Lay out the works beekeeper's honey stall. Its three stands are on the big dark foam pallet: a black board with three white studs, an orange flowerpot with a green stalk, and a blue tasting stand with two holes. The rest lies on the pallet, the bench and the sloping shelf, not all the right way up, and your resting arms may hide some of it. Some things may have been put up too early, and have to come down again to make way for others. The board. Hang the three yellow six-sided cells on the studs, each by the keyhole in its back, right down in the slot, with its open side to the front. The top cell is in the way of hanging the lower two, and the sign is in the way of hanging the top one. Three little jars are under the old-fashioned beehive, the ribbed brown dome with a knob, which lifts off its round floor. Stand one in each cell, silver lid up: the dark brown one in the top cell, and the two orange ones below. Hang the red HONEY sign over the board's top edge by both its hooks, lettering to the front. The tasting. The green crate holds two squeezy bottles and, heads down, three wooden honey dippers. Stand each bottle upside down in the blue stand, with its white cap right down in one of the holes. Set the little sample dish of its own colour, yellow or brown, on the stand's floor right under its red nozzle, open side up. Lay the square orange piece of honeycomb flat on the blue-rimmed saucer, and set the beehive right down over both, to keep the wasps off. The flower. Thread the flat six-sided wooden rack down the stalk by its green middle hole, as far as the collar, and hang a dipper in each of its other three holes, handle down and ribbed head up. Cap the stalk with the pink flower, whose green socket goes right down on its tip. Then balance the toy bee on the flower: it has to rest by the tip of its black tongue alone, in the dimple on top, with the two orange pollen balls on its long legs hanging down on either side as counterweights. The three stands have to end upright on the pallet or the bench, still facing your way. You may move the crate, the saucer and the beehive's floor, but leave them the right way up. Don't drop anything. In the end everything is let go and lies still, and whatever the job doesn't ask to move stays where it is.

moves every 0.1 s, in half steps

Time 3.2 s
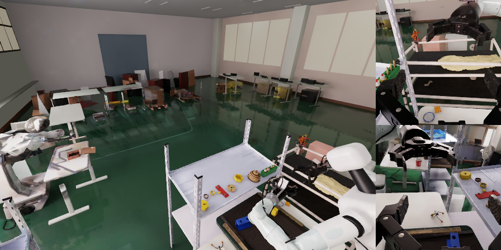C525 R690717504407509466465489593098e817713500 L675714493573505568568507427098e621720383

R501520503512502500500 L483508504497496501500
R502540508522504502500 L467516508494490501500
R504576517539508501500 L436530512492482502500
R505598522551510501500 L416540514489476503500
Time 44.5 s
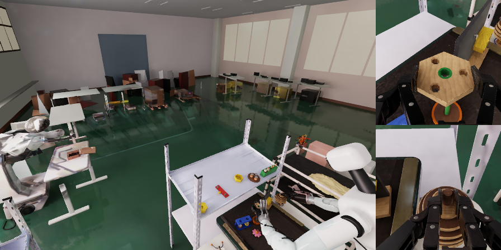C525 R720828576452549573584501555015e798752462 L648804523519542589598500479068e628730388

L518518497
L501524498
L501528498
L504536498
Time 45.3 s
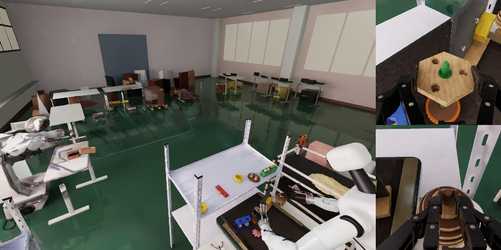C525 R720828576452549573584501555015e798752462 L649816522519542589598500479068e634737392

L503522499
L503518499
L502518501
L502516501
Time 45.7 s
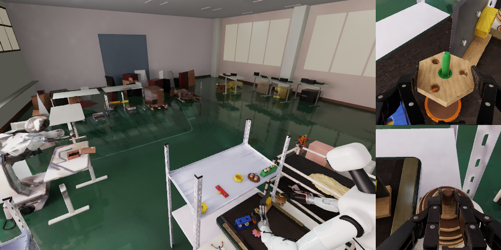C525 R720828576452549573584501555015e798752462 L649819522519542589598500479068e636739394

L502516501
L502508501
L503506499
L501506498
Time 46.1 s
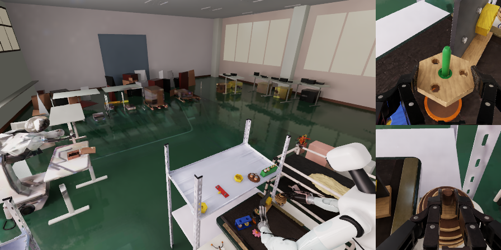C525 R720828576452549573584501555015e798752462 L649821522519542589598500479068e638740395

L501506498
hold
hold
hold
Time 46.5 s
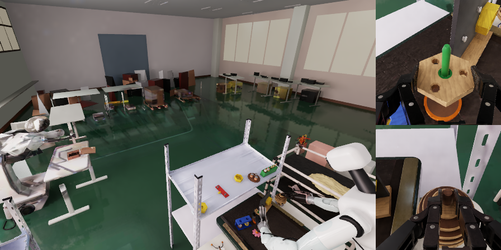C525 R720828576452549573584501555015e798752462 L649822522519542589598499479068e638741395

L500500500500500500515
L500500500500500500515
L500500500500500500513
hold
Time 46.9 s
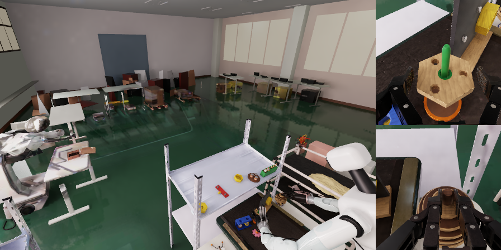C525 R720828576452549573584501555015e798752462 L649822522519542589598499479081e638741395

hold
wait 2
L497496489
L495490478
L488488469
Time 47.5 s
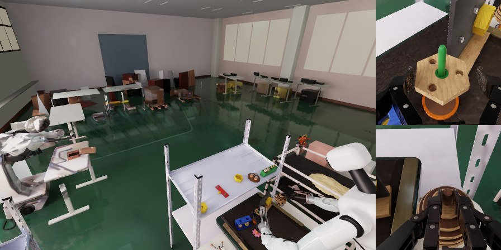C525 R720828576452549573584501555015e798752462 L649820520520542589598499479081e637740393

L487490468
L489492472
L490494478
L491498485
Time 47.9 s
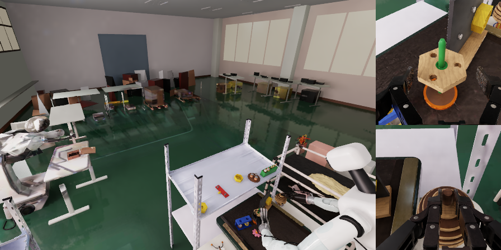C525 R720828576452549573584501555015e798752462 L648818516519542589598499479081e635738388

L491496488
L494494487
L493494484
L492496483
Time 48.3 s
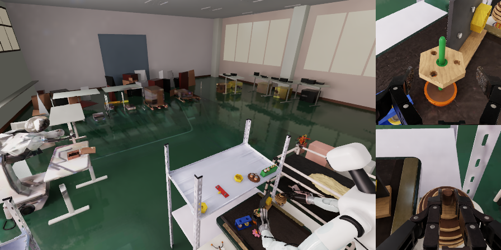C525 R720828576452549573584501555015e798752462 L647817514519542589598499479081e635737386

L492496486
L494498491
L495500497
hold
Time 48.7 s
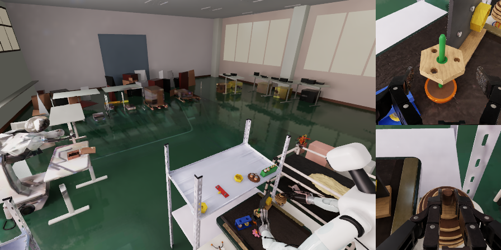C525 R720828576452549573584501555015e798752462 L647817513519542589598499479081e634737384

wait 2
R501514498
R501526498
R500538496
R497540498
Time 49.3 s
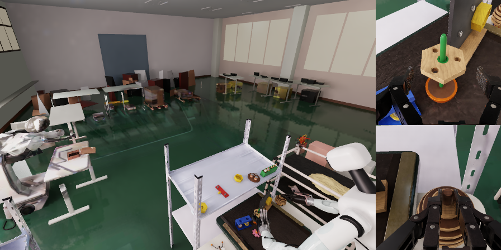C525 R721833576452549573584501554015e796752462 L647817513519542589598499479081e634737384

R497534498
R496526500
R496514500
R496508500
